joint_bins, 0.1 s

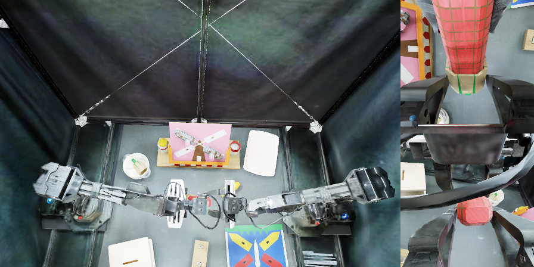R joints 10 -19 33 -76 16 65, -23 -12 304, 9 94 -31, 96 -1 26, 38. L joints -12 1 -4 18 77 -11, -12 51 258, 25 -30 -92, -97 1 -26, 46. Camera -217 18 1244, 43 -2 -90, 2 -100 3

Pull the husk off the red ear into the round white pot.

128 128 128 130 129 126 0 128 125 134 130 123 126 5
